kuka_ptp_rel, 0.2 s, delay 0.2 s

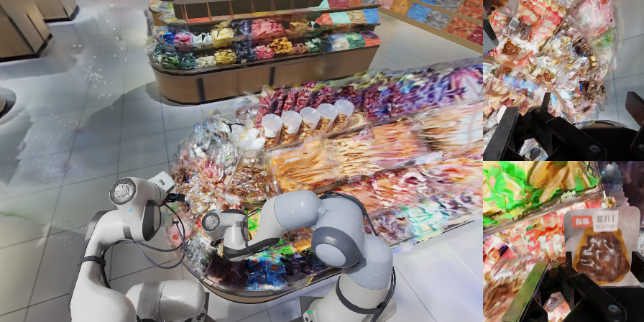R joints 18 22 42 -126 -45 139 30, 313 161 152, 23 -5 -97, -86 45 -23, 67. L joints 5 -62 8 -160 2 125 7, 344 367 443, 45 -1 -89, -3 100 -3, 88. Camera -94 57 1214, 65 2 -76, 4 -100 0

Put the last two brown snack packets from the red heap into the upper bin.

R: PTP_REL {A1 -0.45, A2 -0.63, A3 0.38, A4 -0.15, A5 0.53, A6 -0.10, A7 -0.75}
R: GRIP(66.9)
